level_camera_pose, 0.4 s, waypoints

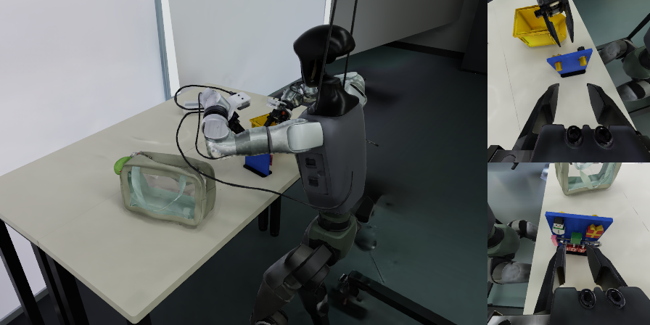R 81 653 1252, -51 55 -66, -79 -1 61, 28. L -9 592 1161, 46 78 42, 55 12 -83, 41. Camera 760, 0 52 86, 100 0 0
R520663563449555434421499561028 L498648540546578542555512417041

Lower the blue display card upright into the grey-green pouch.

R521661565466563430411502545027 L490644533536587534541518410053
